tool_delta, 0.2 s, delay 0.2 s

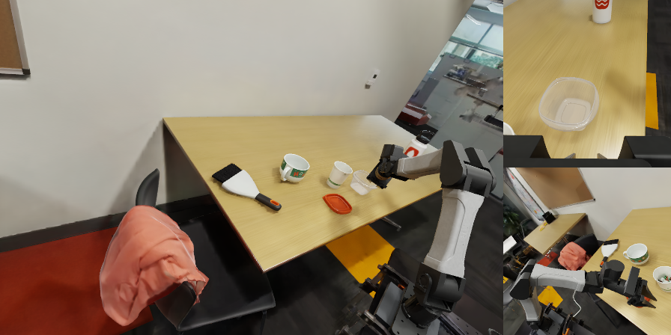R 703 517 870, 52 51 68, 77 6 -64, 25. Camera 645, 17 55 82, 96 -29 0

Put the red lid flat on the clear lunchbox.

R459516488534495472499
